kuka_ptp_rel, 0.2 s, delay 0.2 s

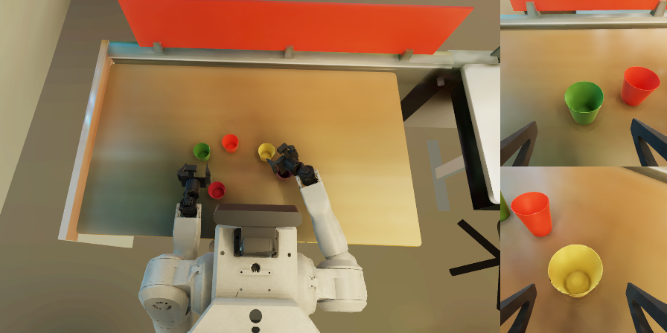R joints 8 -22 14 109 -4 -34 27, 523 -111 130, 64 55 -54, 65 -76 0, 89. L joints -31 4 3 -125 4 27 1, 448 238 169, 92 -3 -39, -3 -100 -1, 89. Camera 54 18 1423, 30 -1 -95, 1 -100 1

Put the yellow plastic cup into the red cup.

R: PTP_REL {A1 -0.23, A2 0.28, A3 0.27, A4 -0.80, A5 0.20, A6 0.58, A7 -0.10}
